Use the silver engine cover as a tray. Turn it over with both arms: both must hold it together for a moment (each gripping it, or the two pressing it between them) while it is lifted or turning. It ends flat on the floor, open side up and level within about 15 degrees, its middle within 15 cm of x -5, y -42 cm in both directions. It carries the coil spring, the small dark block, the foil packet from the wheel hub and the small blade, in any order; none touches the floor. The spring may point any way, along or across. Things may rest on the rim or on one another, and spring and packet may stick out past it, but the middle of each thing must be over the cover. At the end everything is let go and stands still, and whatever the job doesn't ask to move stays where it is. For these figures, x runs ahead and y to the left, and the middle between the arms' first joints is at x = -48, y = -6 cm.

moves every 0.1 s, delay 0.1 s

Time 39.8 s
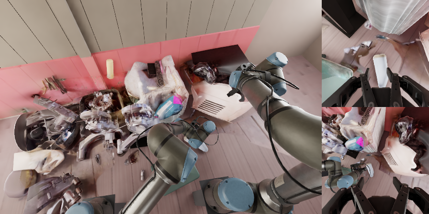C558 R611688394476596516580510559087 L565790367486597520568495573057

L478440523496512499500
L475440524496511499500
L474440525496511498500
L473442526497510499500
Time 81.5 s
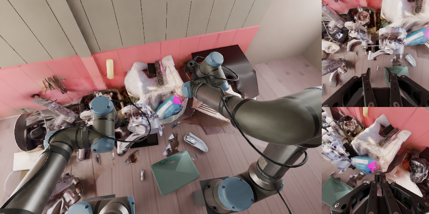C558 R548697416476593529559490580010 L444690334495599516595500531051

R523594503495499495490
R529612496494500494490
R535624486494500493490
R539632474493499493490
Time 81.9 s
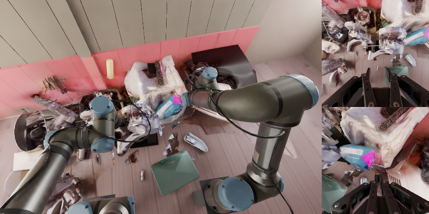C558 R557731417482596524558491581010 L444690334495599516595500531051

R544635460492499493490
R546633447492498493490
R548626434492499493490
R546615425492498494490
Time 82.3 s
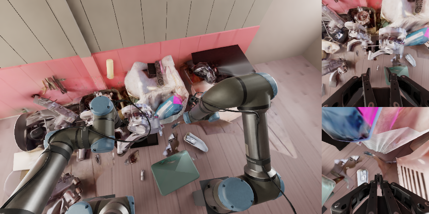C558 R572779402491599514556493583010 L444690334495599516595500531051

R544602420492499495491
R539587420493498495491
R534571424493499496491
R528555433494499497491
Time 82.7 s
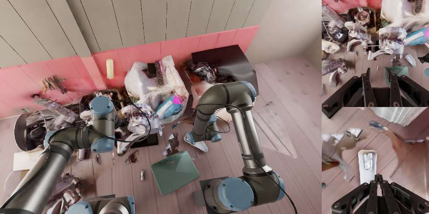C558 R588814374497600505554497584010 L444690334495599516595500531051

R521539448495499498491
R513523466498499498491
R505510485
R502503495
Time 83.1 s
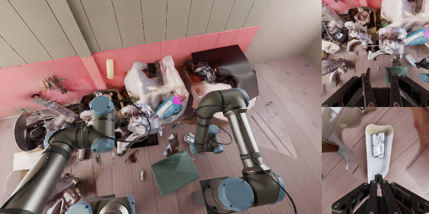C558 R595827357500600500553500585010 L444690334495599516595500531051

R500501499
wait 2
R500505499
R500509498499501500491
R499512498
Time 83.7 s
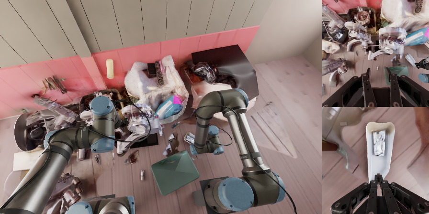C558 R595828357500600500553500585010 L444690334495599516595500531051

R499511498
R500508498
R499507500500501500491
R499507499
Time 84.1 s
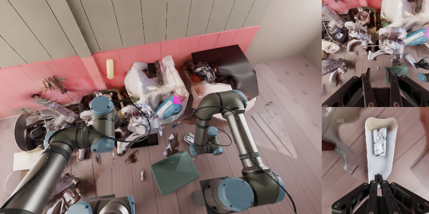C558 R595832356500600500554500584010 L444690334495599516595500531051

R499508499
R499507499
R499507500500501500491
R499507500
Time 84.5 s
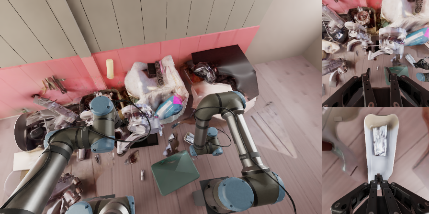C558 R595834356500600500555500584010 L444690334495599516595500531051

R499505500
R499504500
R499504500
R499505500
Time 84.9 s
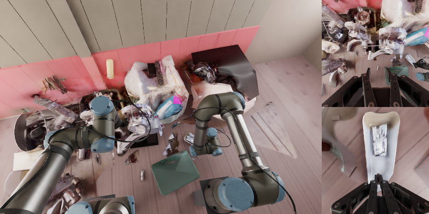C558 R595836356500600499555500583010 L444690334495599516595500531051

R499504500
R499504500
R499503500
R499504500
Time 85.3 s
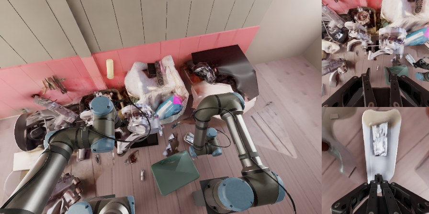C558 R595837356500600499555500583010 L444690334495599516595500531051

R499503500
R499504500
R499503500
R499503500
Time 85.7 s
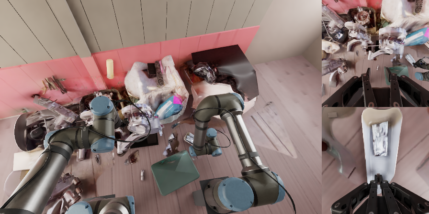C558 R595838356500600499555500583010 L444690334495599516595500531051

R499503500
R499503500
R499503500
R499503500
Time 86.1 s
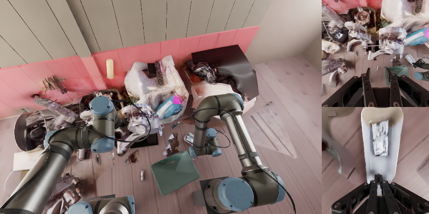C558 R595839356500600499555500583010 L444690334495599516595500531051

R499502500
hold
hold
hold
R499500500500500500514
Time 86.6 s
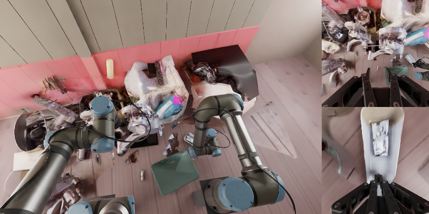C558 R595840356500600500555500583010 L444690334495599516595500531051

R499500500500500500511
R500500500500500500511
hold
hold
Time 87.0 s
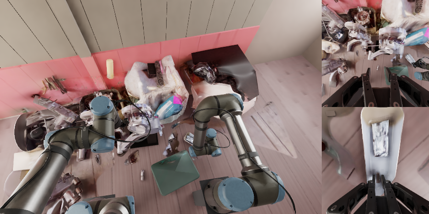C558 R595840356500600500555500583021 L444690334495599516595500531051

hold
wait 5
R500492500
R500485500
R499471501
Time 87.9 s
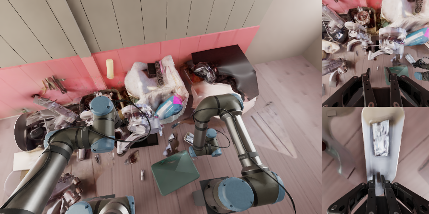C558 R595838355500600499555500583020 L444690334495599516595500531051

R498464502
R494466503499508500500
R490474504498515500500
R484479504497521499500
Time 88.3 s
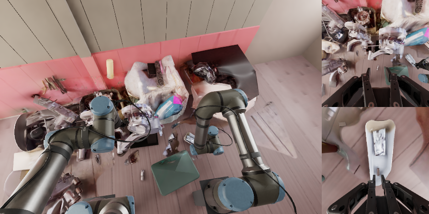C558 R594828355500600498560501580020 L444690334495599516595500531051

R482478504497521499500
R478478505496521498500
R477479505496521499500
R475479505496521499500
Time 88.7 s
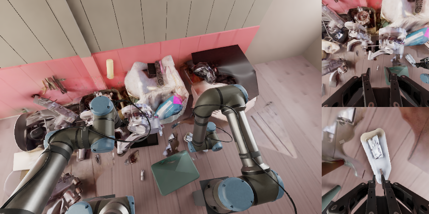C558 R588820356501600493579503561020 L444690334495599516595500531051

R475480505497521499500
R474480505497521499500
R473481505497521499500
R472480505496521499500
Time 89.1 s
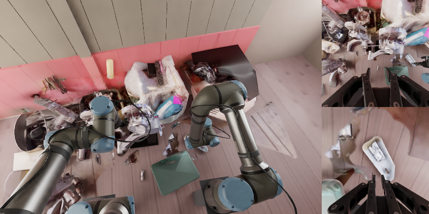C558 R579813357500599489592504538020 L444690334495599516595500531051

R471480506496521499500
R471480506496521499500
R471481505497521500500
R470481505497521500500
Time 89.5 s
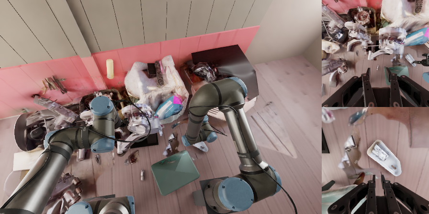C558 R570807358498599484599504512020 L444690334495599516595500531051

R470481505497521499500
R474483505497518499500
R478485504497515499500
R487491503498508500500
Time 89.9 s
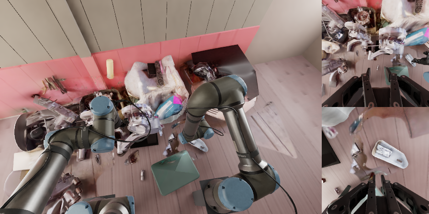C558 R560801359494598481599503486020 L444690334495599516595500531051

R493495502500503500500
R498499502
R498499502
R498499501
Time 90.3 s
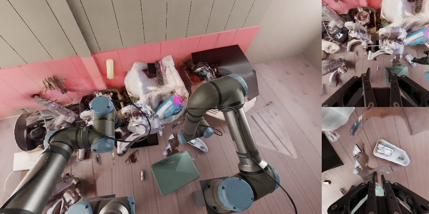C558 R558799360493598480598503481020 L444690334495599516595500531051

R498499501
hold
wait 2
R494508501499502500500
R479529501499507500500
